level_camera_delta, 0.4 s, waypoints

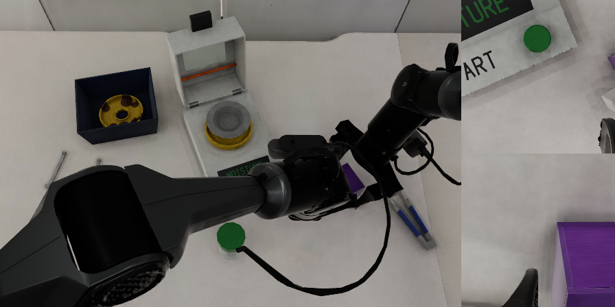R 198 673 319, -30 94 -16, 47 0 -88, 78. L 113 655 265, 6 97 25, 100 -5 -4, 0. Camera 713, 0 87 49, 100 0 0

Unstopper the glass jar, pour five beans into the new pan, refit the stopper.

R502497501501500500502 L472476487483470493500
